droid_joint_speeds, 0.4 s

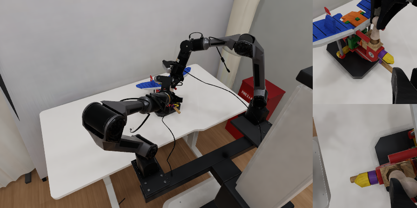R joints 35 112 -90 19 61 -49, 315 -2 209, -3 35 -94, 97 -20 -11, 19. L joints -63 56 -21 83 18 -93, 189 95 264, 63 -56 -54, -66 -75 1, 15. Camera -392 449 840, 66 -33 -68, -45 -89 0

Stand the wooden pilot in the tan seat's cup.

[0.00, 0.01, 0.04, 0.01, -0.05, -0.02, 0.94, 0.00, 0.00, 0.00, 0.00, 0.00, 0.00, 0.85]
